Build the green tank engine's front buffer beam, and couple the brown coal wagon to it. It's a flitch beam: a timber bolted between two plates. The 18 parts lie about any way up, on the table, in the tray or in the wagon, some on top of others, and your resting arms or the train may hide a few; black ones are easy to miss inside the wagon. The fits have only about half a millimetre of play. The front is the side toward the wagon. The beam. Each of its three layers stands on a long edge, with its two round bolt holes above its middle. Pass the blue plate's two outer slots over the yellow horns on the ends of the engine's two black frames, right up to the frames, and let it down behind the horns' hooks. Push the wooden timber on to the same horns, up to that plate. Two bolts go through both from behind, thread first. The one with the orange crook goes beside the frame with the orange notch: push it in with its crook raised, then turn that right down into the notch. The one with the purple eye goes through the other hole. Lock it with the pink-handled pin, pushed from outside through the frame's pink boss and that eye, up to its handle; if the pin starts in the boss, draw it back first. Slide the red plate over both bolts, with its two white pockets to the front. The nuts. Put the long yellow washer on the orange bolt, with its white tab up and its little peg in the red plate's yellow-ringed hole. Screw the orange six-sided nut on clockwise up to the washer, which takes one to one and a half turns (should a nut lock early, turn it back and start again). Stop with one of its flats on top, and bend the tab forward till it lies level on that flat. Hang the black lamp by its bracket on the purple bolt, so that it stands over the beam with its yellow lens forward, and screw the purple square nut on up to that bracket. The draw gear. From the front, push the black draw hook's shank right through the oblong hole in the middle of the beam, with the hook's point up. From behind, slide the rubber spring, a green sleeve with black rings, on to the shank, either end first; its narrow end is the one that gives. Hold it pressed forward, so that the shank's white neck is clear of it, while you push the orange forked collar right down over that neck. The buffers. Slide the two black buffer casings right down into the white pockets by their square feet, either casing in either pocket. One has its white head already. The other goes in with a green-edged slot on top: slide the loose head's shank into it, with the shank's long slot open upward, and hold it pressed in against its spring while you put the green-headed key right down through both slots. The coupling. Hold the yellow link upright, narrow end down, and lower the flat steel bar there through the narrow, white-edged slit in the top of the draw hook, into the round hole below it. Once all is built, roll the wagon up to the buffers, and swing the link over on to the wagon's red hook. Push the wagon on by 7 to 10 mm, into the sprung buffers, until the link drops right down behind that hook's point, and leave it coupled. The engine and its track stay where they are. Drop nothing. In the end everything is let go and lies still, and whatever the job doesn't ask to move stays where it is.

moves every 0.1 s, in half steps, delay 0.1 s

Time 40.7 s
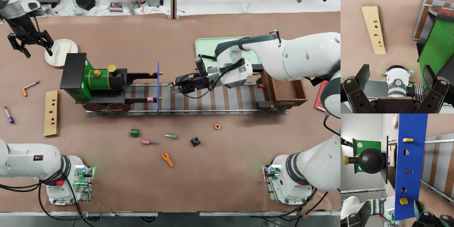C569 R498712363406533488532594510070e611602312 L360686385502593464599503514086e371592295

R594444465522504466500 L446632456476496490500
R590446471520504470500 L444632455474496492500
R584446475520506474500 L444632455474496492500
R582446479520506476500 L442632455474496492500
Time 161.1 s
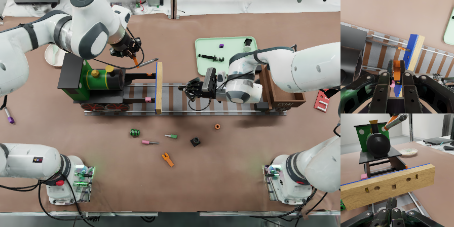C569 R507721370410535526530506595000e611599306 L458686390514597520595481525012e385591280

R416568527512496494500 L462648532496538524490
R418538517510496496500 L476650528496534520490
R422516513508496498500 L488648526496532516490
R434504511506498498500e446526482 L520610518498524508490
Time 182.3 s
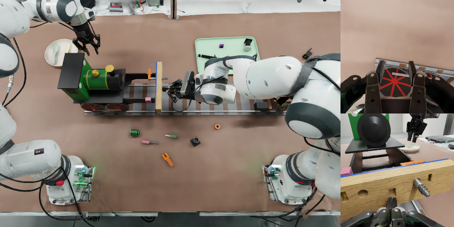C569 R489732374411538527529499596000e591611307 L391731426505596473598501522041e367616337

R486498496 L366518469506490496500
R486498496 L368518465506490496500
R486498496 L368518457506490496500
R486498496 L370518451506492496500
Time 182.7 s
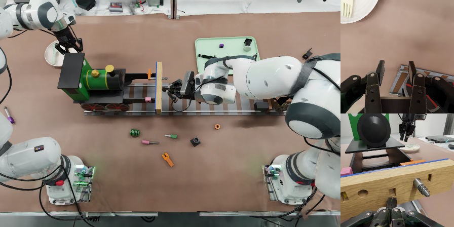C569 R489732374411538527529499596000e591611307 L367735423505597476596502528041e361613332

R486498496 L374518447506492496500
R486498496 L377518443506492496500
R486498496 L381516435506490496500
R486498496 L383516429508490498500
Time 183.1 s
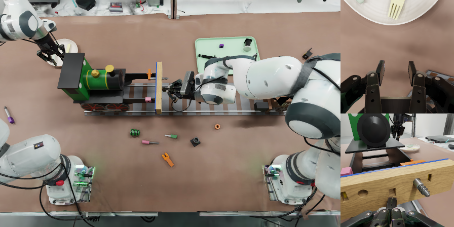C569 R489732374411538527529499596000e591611307 L347737417506598479594502533041e356610328

R486498496 L387514423508490498500
R486498496 L389514417508490498500
R486498496 L395514411506492498500
R486498496 L397514409506492498500
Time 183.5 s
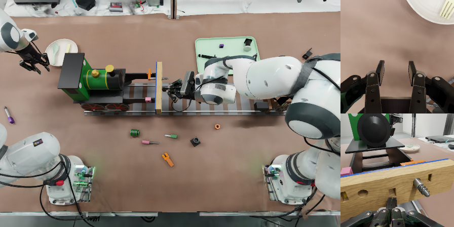C569 R489732374411538527529499596000e591611307 L323741404506598483591502541041e351607321

R486498496 L403514403506490498500
R486498496 L409512399508490498500
R486498496 L413512393508490500500
R486498496 L417510389508490500500
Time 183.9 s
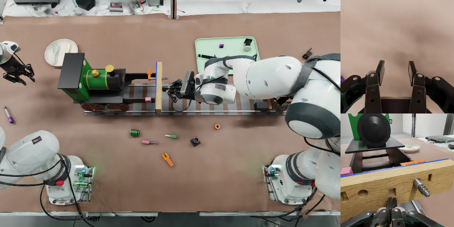C569 R489732374411538527529499596000e591611307 L305743388505599486588502547041e348604315

R486498496 L425510385506490500500
R486498496 L429510381506490500500
R486498496 L437510377506490500500
R486498496 L441510373508490502500
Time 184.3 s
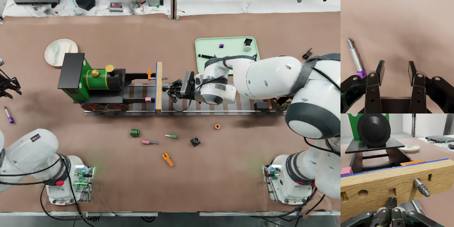C569 R489732374411538527529499596000e591611307 L292745372504599488585503553041e346602309

R486498496 L451514376508490502500
R486498496 L457518380508490502500
R486498496 L479536418506494500500
R486498496 L494554456
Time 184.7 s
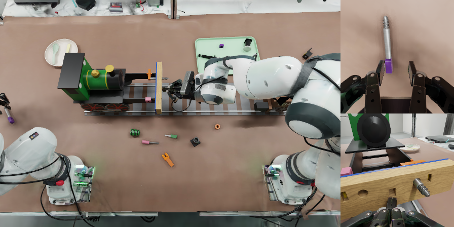C569 R489732374411538527529499596000e591611307 L281748349502600492580503560041e345600302

R486498496 L506546492
R486498496 L508536512
R486498496 L504524518
R486498496 L500516520
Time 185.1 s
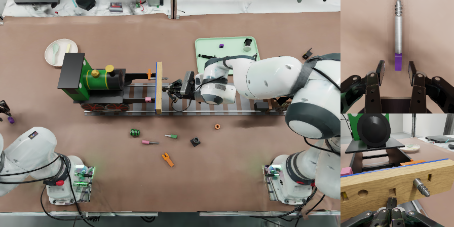C569 R489732374411538527529499596000e591611307 L281753343502600493579503561041e343600301

R486498496 L500512520
R486498496 L498508520
R486498496 L498508520
R486498496 L498508520
R486498496 L498508520
R486498496 L498508520
R486498496 L498508520
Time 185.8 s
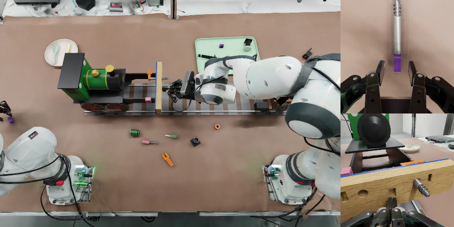C569 R489732374411538527529499596000e591611307 L281754344502600493579503561041e343600302

R486498496 L496508516
R486498496 L496506512
R486498496 L496504506
R486498496 L496502502
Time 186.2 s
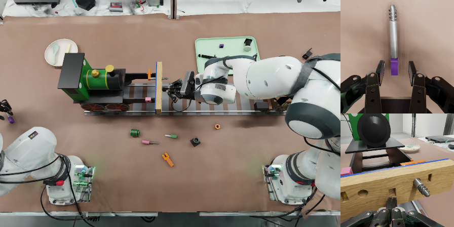C569 R489732374411538527529499596000e591611307 L281755346503600493580502560041e342601303

R486498496
R486498496
R486498496
R486498496 L500512498
R486498496 L500522496
R486498496 L500530494
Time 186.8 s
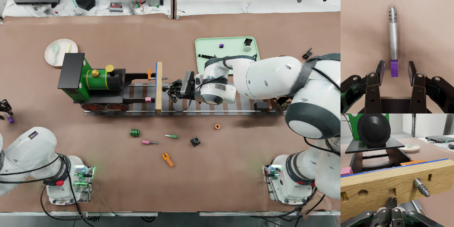C569 R489732374411538527529499596000e591611307 L281755346503600493580502560041e341602303

R486498496 L500532496498498500500
R486498496 L498524496
R486498496 L496520498
R486498496 L494516498
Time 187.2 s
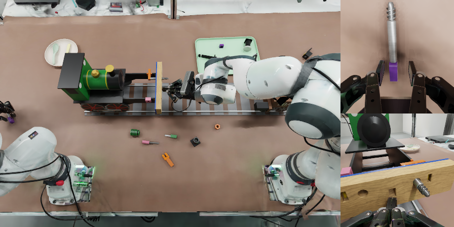C569 R489732374411538527529499596000e591611307 L282759345504600493580501559041e339603305

R486498496 L494516498
R486498496 L496518498
R486498496 L496516498
R486498496 L496510498
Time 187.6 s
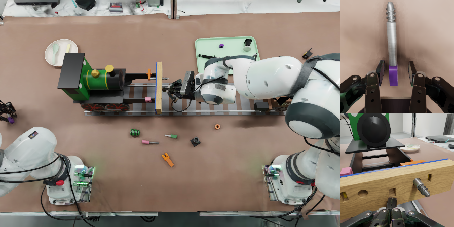C569 R489732374411538527529499596000e591611307 L282762345504600493580501559041e338604306

R486498496 L496506498
R486498496 L496504498
R486498496 L496504498
R486498496 L496504498
R486498496 L496504498
R486498496 L496504498
R486498496 L496504496
R486498496 L498504496500498502460
R486498496 L498504496500498502460
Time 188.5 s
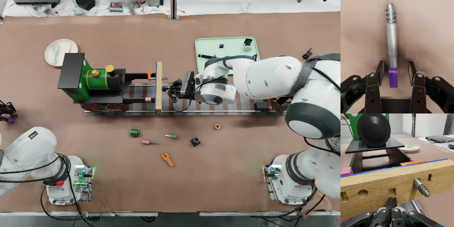C569 R489732374411538527529499596000e591611307 L282762346503600493580502559041e337605307

R486498496 L498504496500498500460
R486498496 L504500492498498500476
R486498496 L504502492498498500487
R486498496 L504502492498498500487
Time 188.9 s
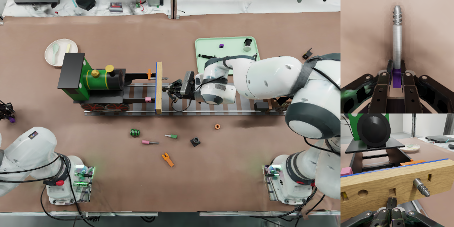C569 R489732374411538527529499596000e591611307 L281762346503600493580502559013e337605306

R486498496 L504502492498498500487
R486498496 L504502492
R486498496 L504502492
R486498496 L504502492
R486498496 L504502492
R486498496 L504474492
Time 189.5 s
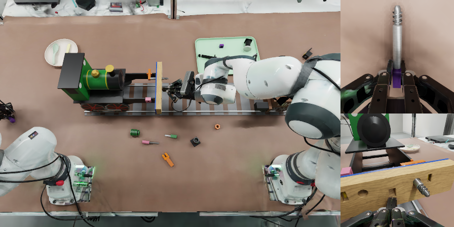C569 R489732374411538527529499596000e591611307 L281762346503600493580502560013e338605306

R486498496 L504448492
R486498496 L506414490
R486498496 L508380490
R486498496 L512348484
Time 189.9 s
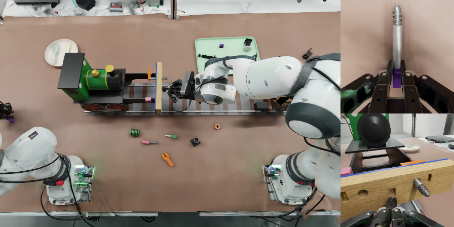C569 R489732374411538527529499596000e591611307 L281759345503600492579502561013e340603305

R486498496 L520328476
R486498496 L526320468
R486498496 L534320460
R486498496 L544326456500508502490
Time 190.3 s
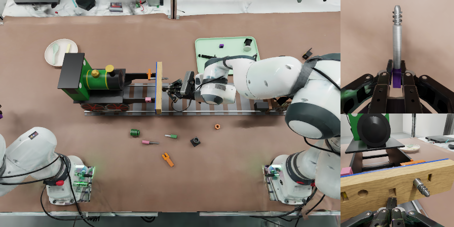C569 R489732374411538527529499596000e591611307 L281738344504600493579501562013e351596295

R486498496 L550332454500514502490
R486498496 L558338457500520502490
R486498496 L562342457500524502490
R486498496 L570346459502530502490
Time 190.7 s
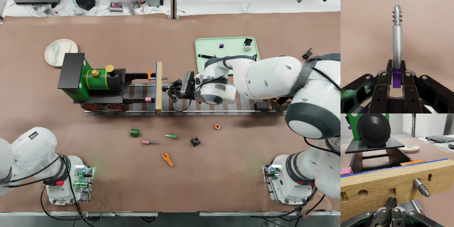C569 R489732374411538527529499596000e591611307 L286716341505600493581500559013e366591282

R486498496 L574348459502532504490
R486498496 L582354459502538504490
R486498496 L588360459502542504490
R486498496 L596366461502546504490
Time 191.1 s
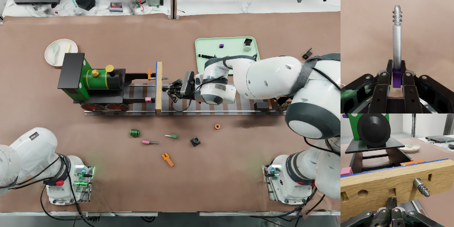C569 R489732374411538527529499596000e591611307 L296695338505600494588498547013e380591269

R486498496 L602372463502548504490
R486498496 L608380467502550504490
R486498496 L612384469502552504490
R486498496 L618392473502552504490
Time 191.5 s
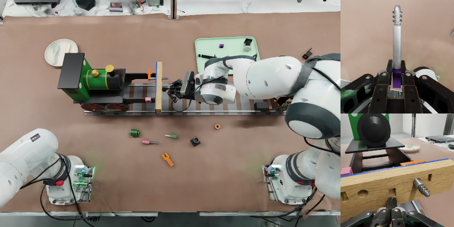C569 R489732374411538527529499596000e591611307 L310678336505600495596497527013e392595256

R486498496 L624396477502552504490
R486498496 L630404481502552504490
R486498496 L636410487504552504490
R486498496 L642420491504550502490
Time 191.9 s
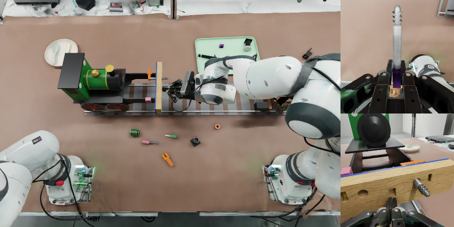C569 R489732374411538527529499596000e591611307 L328665334504600494600496503013e397601243

R486498496 L646428491504550502490
R486498496 L648438493504552502490
R486498496 L650446493504552502490
R486498496 L650458495504552502490
